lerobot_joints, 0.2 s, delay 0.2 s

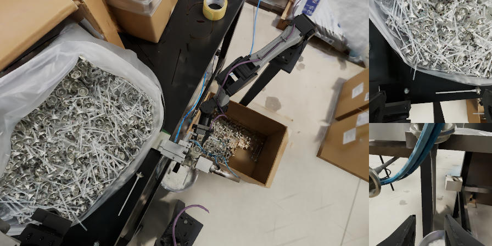R joints 68 191 100 82 -38 -7, 103 90 -182, -28 95 -12, 96 28 2, 26. L joints 14 74 91 -78 6 10, 278 499 313, 48 0 -88, 3 -100 1, 90. Camera 88 232 783, 13 -20 -97, -84 -54 0
{"right_j1.pos": 68.2, "right_j2.pos": 191.0, "right_j3.pos": 99.8, "right_j4.pos": 82.2, "right_j5.pos": -37.6, "right_j6.pos": -6.7, "right_grip.pos": 29, "left_j1.pos": 13.6, "left_j2.pos": 74.5, "left_j3.pos": 90.8, "left_j4.pos": -78.1, "left_j5.pos": 6.3, "left_j6.pos": 10.4, "left_grip.pos": 100}

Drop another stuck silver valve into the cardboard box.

{"right_j1.pos": 69.5, "right_j2.pos": 194.3, "right_j3.pos": 106.9, "right_j4.pos": 82.2, "right_j5.pos": -35.9, "right_j6.pos": -4.3, "right_grip.pos": 29, "left_j1.pos": 13.6, "left_j2.pos": 74.5, "left_j3.pos": 90.8, "left_j4.pos": -78.1, "left_j5.pos": 6.3, "left_j6.pos": 10.4, "left_grip.pos": 100}
